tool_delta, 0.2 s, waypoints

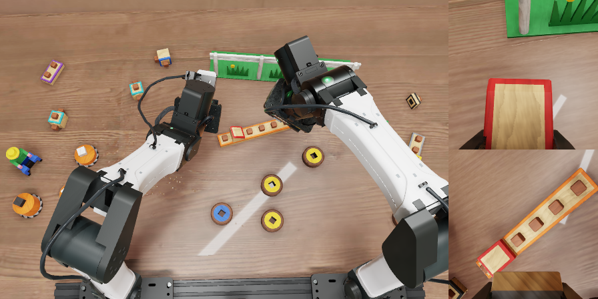R 119 736 346, -17 93 31, 85 30 -42, 31. L -48 819 405, 15 69 71, 98 -1 -20, 31. Camera 903, 0 94 33, 100 0 0

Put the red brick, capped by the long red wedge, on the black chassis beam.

R500499500500500501469 L501499443493471482469
